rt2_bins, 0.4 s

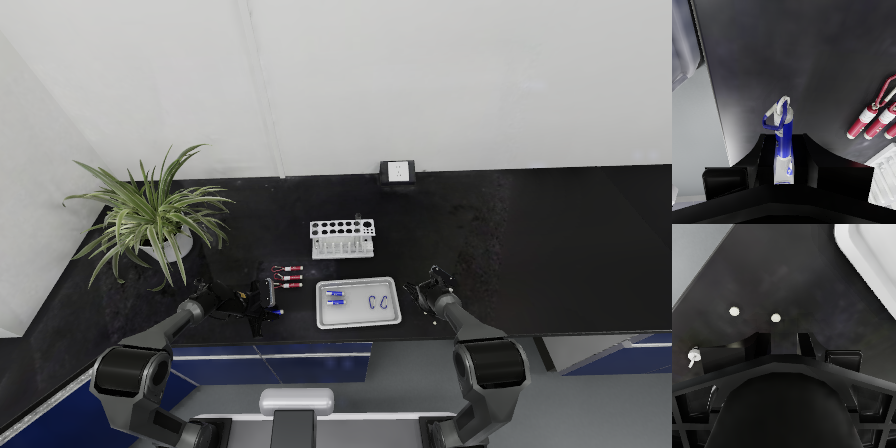R 337 -312 39, 27 -18 -95, 68 73 6, 24. L 311 153 65, 18 -51 -84, 98 18 10, 12. Camera -56 -58 921, 63 2 -77, 0 -100 -3

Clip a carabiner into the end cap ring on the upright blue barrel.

0 128 128 128 128 128 128 186 129 115 113 128 137 119 255
